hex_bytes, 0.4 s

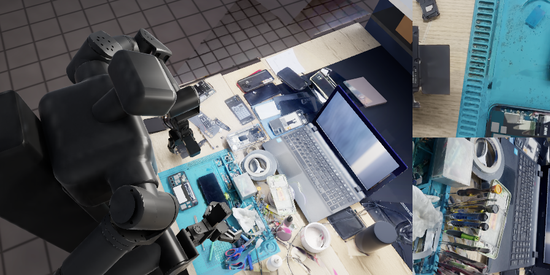R 93 1104 319, 66 60 45, 56 0 -83, 107. L -99 1188 644, -1 100 0, -87 -1 -50, 72. Camera 1231, 0 87 50, 100 0 0

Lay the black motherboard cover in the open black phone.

800800800800800800000BAEB057E58037F08CE6CE
